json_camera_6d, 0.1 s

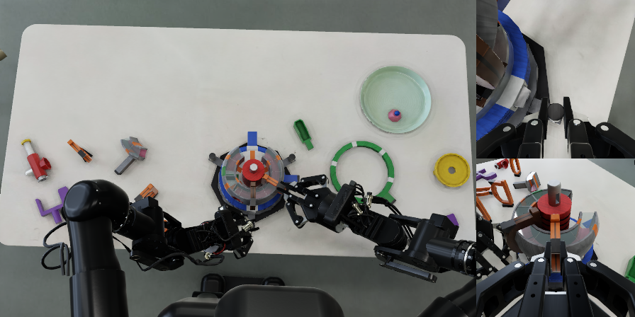R 105 68 1203, -74 -34 58, 53 -83 19, 13. L 34 167 1307, 62 -7 78, 35 92 -20, 19. Camera 1358, 0 -21 -98
{"right": {"position": [0.105, 0.068, 1.203], "rotation": [-0.418, -0.447, -0.791, 0.530, -0.827, 0.188], "gripper": 0.013}, "left": {"position": [0.034, 0.167, 1.307], "rotation": [0.701, -0.395, -0.594, 0.347, 0.916, -0.200], "gripper": 0.019}}

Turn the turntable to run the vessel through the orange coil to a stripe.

{"right": {"position": [0.105, 0.069, 1.203], "rotation": [-0.418, -0.448, -0.791, 0.531, -0.826, 0.187], "gripper": 0.006}, "left": {"position": [0.034, 0.167, 1.307], "rotation": [0.701, -0.395, -0.594, 0.347, 0.916, -0.200], "gripper": 0.017}}
